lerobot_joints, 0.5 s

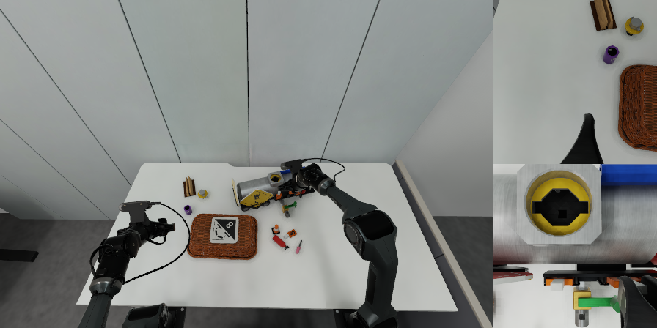R joints 20 118 -90 -11 43 10, 470 -154 150, 38 10 -92, 26 -97 1, 9. L joints 9 54 -36 -4 37 3, 256 343 254, 60 7 -79, 12 -99 0, 60. Camera -60 24 955, 63 2 -77, 1 -100 -2
{"right_j1.pos": 20.0, "right_j2.pos": 118.0, "right_j3.pos": -90.3, "right_j4.pos": -10.8, "right_j5.pos": 43.2, "right_j6.pos": 9.7, "right_grip.pos": 9, "left_j1.pos": 9.1, "left_j2.pos": 53.5, "left_j3.pos": -36.2, "left_j4.pos": -4.4, "left_j5.pos": 36.6, "left_j6.pos": 3.4, "left_grip.pos": 60}

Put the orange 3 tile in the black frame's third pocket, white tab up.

{"right_j1.pos": 19.8, "right_j2.pos": 118.9, "right_j3.pos": -88.2, "right_j4.pos": -10.9, "right_j5.pos": 40.0, "right_j6.pos": 10.2, "right_grip.pos": 0, "left_j1.pos": 9.1, "left_j2.pos": 53.5, "left_j3.pos": -36.2, "left_j4.pos": -4.4, "left_j5.pos": 36.6, "left_j6.pos": 3.4, "left_grip.pos": 60}
